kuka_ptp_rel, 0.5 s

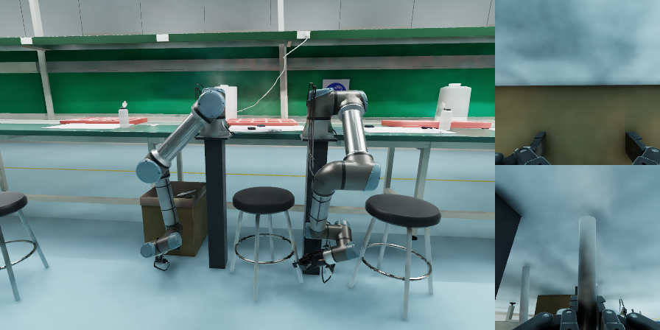R joints -92 39 81 -178 -145 -235, -130 -172 118, 35 80 -49, -93 37 -4, 21. L joints 189 46 53 -167 -153 114, 59 560 69, 91 -2 -42, 2 100 0, 88. Camera -1438 -62 949, 97 10 -24, 11 -99 0

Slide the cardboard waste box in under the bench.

R: PTP_REL {A1 0.27, A2 0.35, A3 -0.87, A4 0.93, A5 0.00, A6 0.65}
R: GRIP(65.2)
L: PTP_REL {A1 -2.67, A2 1.45, A3 -1.07, A4 -5.58, A5 -0.76, A6 -5.80}
